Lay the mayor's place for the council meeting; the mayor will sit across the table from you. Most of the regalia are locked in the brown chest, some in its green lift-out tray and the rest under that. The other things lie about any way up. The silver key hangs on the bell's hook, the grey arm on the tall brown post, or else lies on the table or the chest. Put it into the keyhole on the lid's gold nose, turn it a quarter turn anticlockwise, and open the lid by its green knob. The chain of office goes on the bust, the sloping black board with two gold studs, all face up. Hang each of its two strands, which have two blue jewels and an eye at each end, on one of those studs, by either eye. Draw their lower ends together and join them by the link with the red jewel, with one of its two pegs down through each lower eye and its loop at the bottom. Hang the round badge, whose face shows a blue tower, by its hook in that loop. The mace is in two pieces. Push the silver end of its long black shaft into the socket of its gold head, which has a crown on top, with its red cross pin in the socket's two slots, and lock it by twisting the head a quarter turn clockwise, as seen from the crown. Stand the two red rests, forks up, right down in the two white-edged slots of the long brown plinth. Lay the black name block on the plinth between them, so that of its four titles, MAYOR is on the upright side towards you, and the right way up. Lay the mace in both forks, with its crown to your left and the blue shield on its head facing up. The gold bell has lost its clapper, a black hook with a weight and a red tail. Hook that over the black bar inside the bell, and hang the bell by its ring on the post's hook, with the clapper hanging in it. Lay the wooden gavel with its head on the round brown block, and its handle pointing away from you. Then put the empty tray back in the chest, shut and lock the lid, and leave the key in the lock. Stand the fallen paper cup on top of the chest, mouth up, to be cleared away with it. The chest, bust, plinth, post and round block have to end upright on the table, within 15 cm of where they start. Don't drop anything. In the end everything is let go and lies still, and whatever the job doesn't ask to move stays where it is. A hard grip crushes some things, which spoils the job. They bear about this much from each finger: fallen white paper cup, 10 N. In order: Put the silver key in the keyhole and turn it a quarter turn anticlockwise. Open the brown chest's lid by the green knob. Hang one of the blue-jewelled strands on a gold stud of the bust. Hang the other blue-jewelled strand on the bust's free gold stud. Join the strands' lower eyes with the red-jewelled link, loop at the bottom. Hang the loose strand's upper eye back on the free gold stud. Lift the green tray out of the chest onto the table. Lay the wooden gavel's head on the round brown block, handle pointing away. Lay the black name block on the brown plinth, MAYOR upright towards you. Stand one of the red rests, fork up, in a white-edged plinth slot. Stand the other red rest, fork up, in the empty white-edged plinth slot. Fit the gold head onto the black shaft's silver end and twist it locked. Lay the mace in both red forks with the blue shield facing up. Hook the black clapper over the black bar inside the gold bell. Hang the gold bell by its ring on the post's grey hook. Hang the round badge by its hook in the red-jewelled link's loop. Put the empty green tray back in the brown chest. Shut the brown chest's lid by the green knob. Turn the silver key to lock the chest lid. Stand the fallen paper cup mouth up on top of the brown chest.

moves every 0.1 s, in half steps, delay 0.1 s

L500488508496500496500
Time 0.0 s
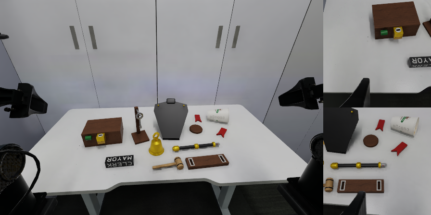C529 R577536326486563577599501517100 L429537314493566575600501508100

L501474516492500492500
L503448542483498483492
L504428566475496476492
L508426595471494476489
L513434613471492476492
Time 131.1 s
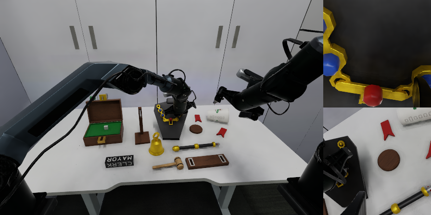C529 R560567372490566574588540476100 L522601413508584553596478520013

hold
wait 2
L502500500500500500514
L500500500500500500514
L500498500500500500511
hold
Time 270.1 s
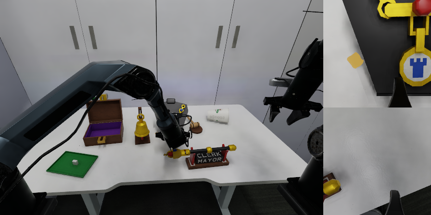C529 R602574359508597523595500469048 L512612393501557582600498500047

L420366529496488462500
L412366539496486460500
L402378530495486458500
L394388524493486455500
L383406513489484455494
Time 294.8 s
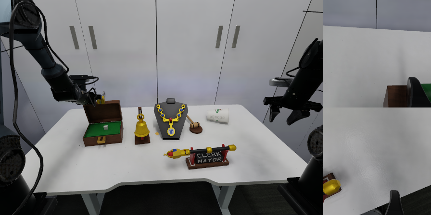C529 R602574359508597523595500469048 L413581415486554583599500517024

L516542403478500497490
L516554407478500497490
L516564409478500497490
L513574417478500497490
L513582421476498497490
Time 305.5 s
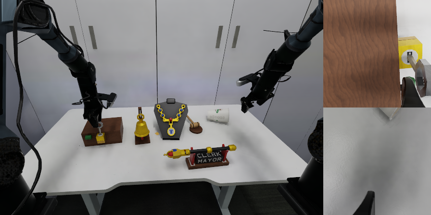C529 R599583401506593536587477544088 L431592383499600500507500400033

R454568625512424471500 L442436466510424497500
R449574619512424469500 L427452450512396495500
R443580613514424469500 L425462441514388493500
R438586602514426467500 L431466440518388493500
R434590596514426465500 L433468440521388491500
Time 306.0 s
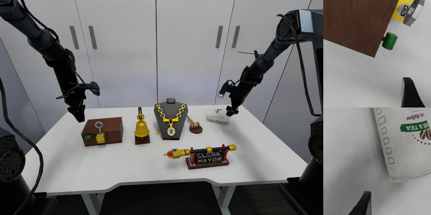C529 R591597423503590544551461577091 L420581374499600504552505415033

R454562563511452477500 L440470436521386491500
R476530533507474486500 L444474433521386489500
R493506514504490494500 L450478429521386489500
R501496512 L454482427523388489500
R501498510 L462486426525388487500
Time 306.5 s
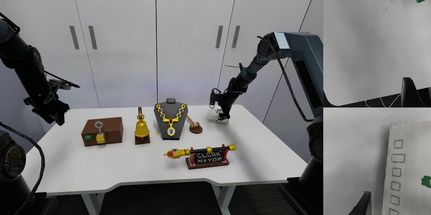C529 R582609434500587549519452586091 L408576359495599514598508480033

R500498508 L466488426525388487500
R500500506 L479492453519426491500
L489494481512462497500
L494494502508488500500
L496494506506496500500
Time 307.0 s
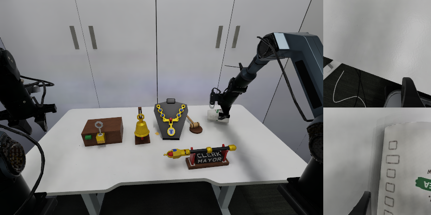C529 R583609435500587550518451585091 L402574345489597521591501542033

L498494506
L500496506
L500496504
hold
hold
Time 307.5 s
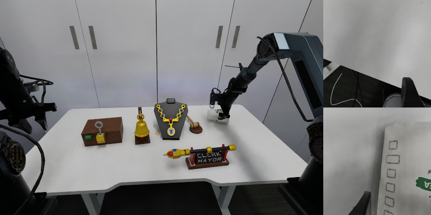C529 R583609435500587550518451585091 L402574346489597523590500544033

hold
hold
R502518508
R501536518
R501542522
R503540520
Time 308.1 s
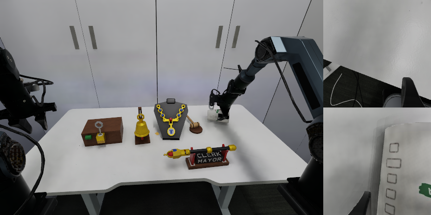C529 R583612437500586550518450585091 L402574346489597523590500544033

R501532516
R501528516
R502520508
R502512500
R502506496
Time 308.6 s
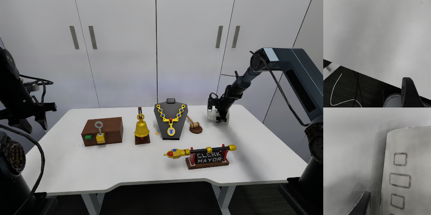C529 R583618441500586551518449584091 L402574346489597523590500544033

R500502496
R500502494
R500502492
R500502494
R500502496
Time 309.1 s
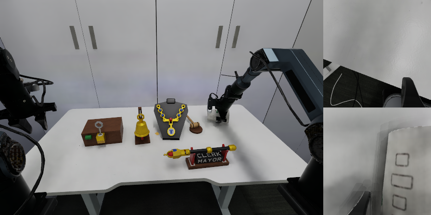C529 R583619441500586551518450585091 L402574346489597523590500544033

hold
hold
hold
hold
R502500500500502500485
R502500500500502500485
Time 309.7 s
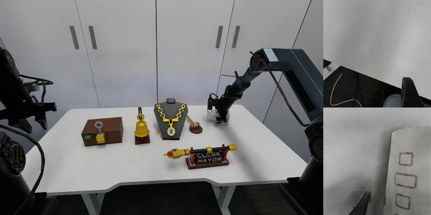C529 R583619440500587550517451585091 L402574346489597523590500544033

R500500500500502500492
hold
hold
hold
R498500500500500502493
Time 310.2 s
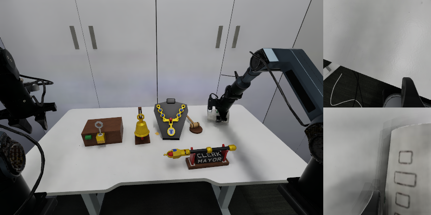C529 R583619440500587550518451585077 L402574346489597523590500544033

R498500500500500500493
hold
hold
hold
hold
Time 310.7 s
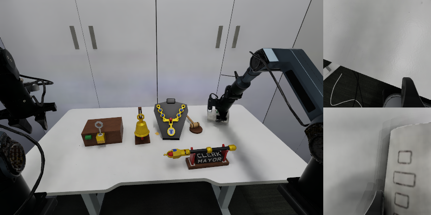C529 R583619440500587550518451585072 L402574346489597523590500544033

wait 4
R502488500
R502478500
R498452494
R494428492
R466414460502504502500
R442414428502506502500
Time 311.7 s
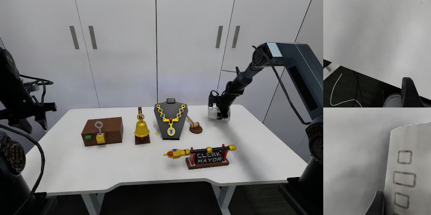C529 R583612438501587549518452586072 L402574346489597523590500544033

R425424411502506502500
R423432417504506502500
R421434417506508502500
R417434413506508502500
R410438404506510502500
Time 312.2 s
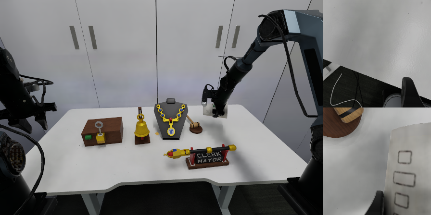C529 R570599422503588548521453585072 L402574346489597523590500544033

R404444398504512502500
R398456398502514500500
R396464398502516500500
R390476401500516500500
R387484405500516500500
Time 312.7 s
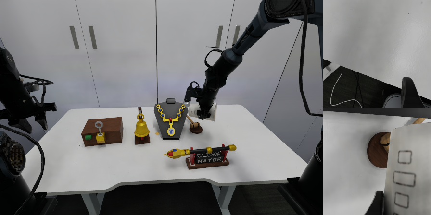C529 R547589401505587550527451583072 L402574346489597523590500544033

R383492411500516500500
R379496415500520502500
R372508424500520502500
R372522426500520502500
R372534434498518500500
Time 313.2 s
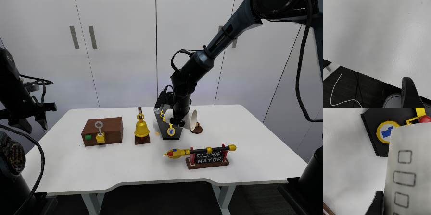C529 R517587381509586550534450580072 L402574346489597523590500544033

R371542440498518500500
R373548448498516500500
R375554454498514500500
R384554461498512498500
R394554468498512498500
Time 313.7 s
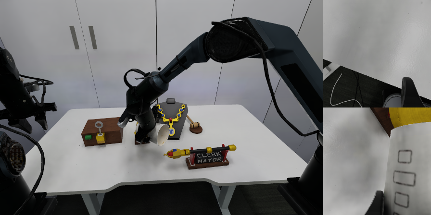C529 R488596370512586550542450576072 L402574346489597523590500544033

R411548473498510498500
R423544475496508496500
R453552483496504496500
R479562487496502496500
R498568494
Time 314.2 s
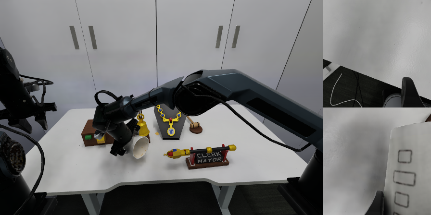C529 R470607366515586549546450573072 L402574346489597523590500544033

R504566500
R502544500
R498520502
R496504504
R494500506
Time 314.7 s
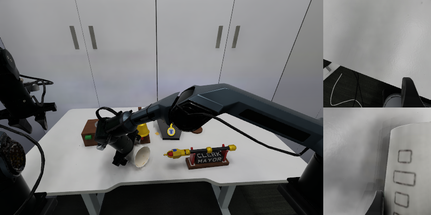C529 R471617365518586548545450574072 L402574346489597523590500544033

R494500506
R496500504
hold
hold
hold
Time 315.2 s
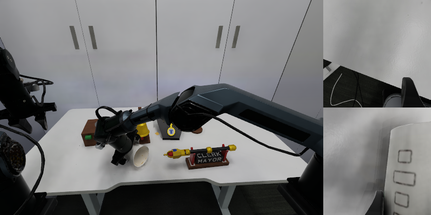C529 R470616365516586548545450574072 L402574346489597523590500544033

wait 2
R504510496
R506518492498502498500
R506516492
R504510494
R500502498500500498520
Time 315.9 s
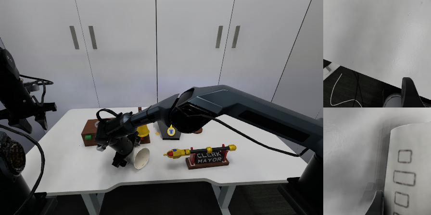C529 R470618365517587547546451574072 L402574346489597523590500544033

R500498500500500498520
R502498500500500498511
R504498498
R504498498
R504498500
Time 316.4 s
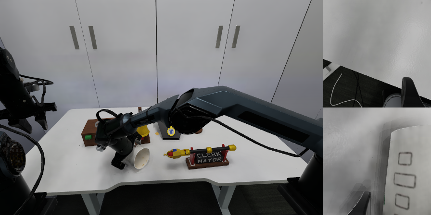C529 R470619365516587547546451574091 L402574346489597523590500544033

hold
R498488494
R497476488
R493448478
R490420467
